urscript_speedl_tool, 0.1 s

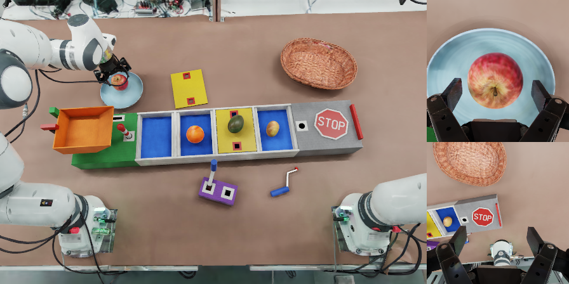R 567 552 611, 0 99 -11, 99 -1 -12, 85. L -452 982 663, 0 100 0, 86 0 51, 85. Camera 1036, -2 94 34, 100 2 0

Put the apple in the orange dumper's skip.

speedl(in_tool([0.000, 0.000, 0.000, 0.00, 0.00, 0.00]), a=5) # right
rq_move(0) # right
speedl(in_tool([-0.001, 0.001, 0.034, 0.00, 0.00, 0.00]), a=5) # left
rq_move(1) # left
